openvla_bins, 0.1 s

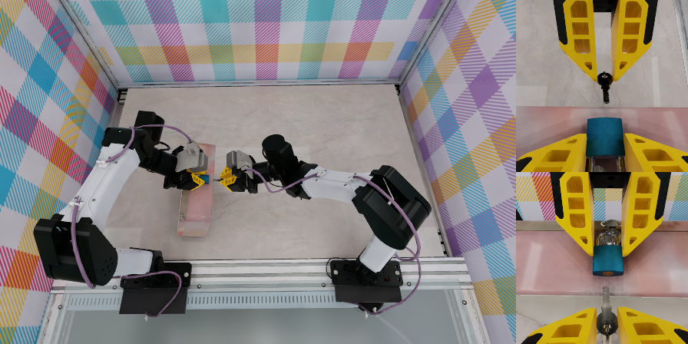R -94 21 813, -96 17 23, -6 -90 43, 13. L -158 14 798, 69 32 65, 3 88 -47, 24. Camera 913, -1 -45 -89

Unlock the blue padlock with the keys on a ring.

127 128 128 128 128 128 0 128 128 128 128 128 128 0
